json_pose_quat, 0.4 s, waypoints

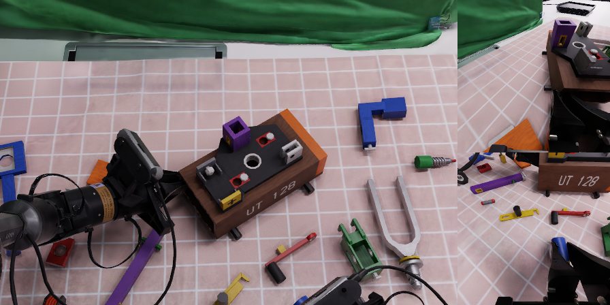R 220 -92 30, 55 43 -71, 62 -78 0, 23. L 411 103 42, 51 -70 -51, -81 -59 0, 7. Camera -1 14 861, 49 1 -87, 3 -100 0
{"right": {"position": [0.220, -0.092, 0.030], "rotation": [0.124, -0.874, -0.305, -0.357], "gripper": 0.023}, "left": {"position": [0.411, 0.103, 0.042], "rotation": [0.225, 0.774, -0.392, 0.443], "gripper": 0.007}}

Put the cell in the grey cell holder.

{"right": {"position": [0.280, 0.013, 0.125], "rotation": [0.163, -0.870, -0.359, -0.296], "gripper": 0.000}, "left": {"rotation": [0.225, 0.775, -0.392, 0.443], "gripper": 0.000}}
